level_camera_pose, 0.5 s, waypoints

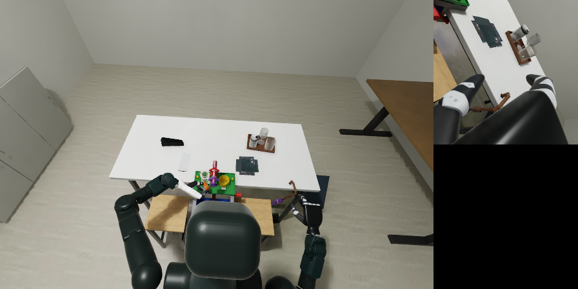R 421 929 394, -31 38 87, 48 -73 49, 51, tips 10 62 189, 26 129 188, 7 87 132, -14 98 127, -34 112 121. L -35 1027 506, 73 44 52, 46 23 -86, 37, tips 10 97 186, 0 140 196, 15 94 146, 37 102 140, 57 114 132. Camera 1134, 2 78 62, 100 -2 0
R605732349469538587548427549051t500500500i500500500m500500500r500500500l500500500 L491757376573544552546523414037t500500500i500500500m500500500r500500500l500500500

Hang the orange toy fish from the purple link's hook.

R605733349469539587548427549054i500499500 L494756375575544549543524413020
